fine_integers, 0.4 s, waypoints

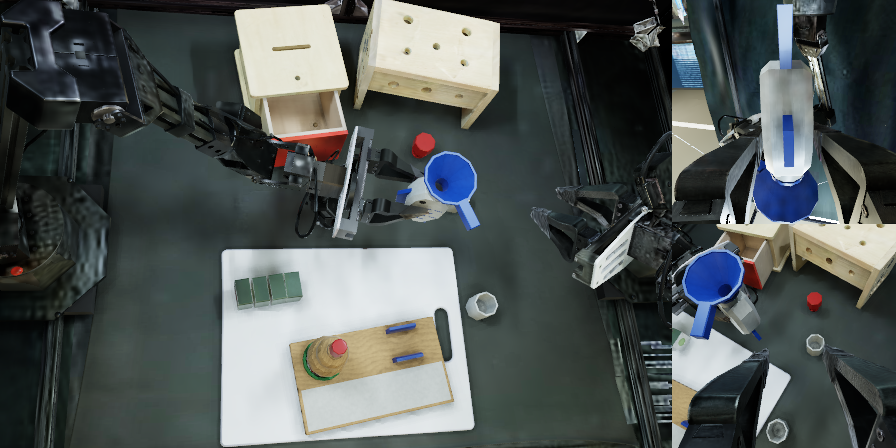R -18 -184 250, 67 50 -56, 55 -83 -9, 41. L 23 -53 166, -22 -97 0, 97 -22 0, 33. Camera -252 200 863, 32 -18 -93, -6 -98 17
-1791,-18427,25038,-24146,-6645,-12458,4124,2319,-5345,16587,13749,10925,-13702,3280

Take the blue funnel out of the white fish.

-5765,-13854,26599,-23891,-5662,-14291,4026,2347,-5349,16639,13789,10914,-13692,2136
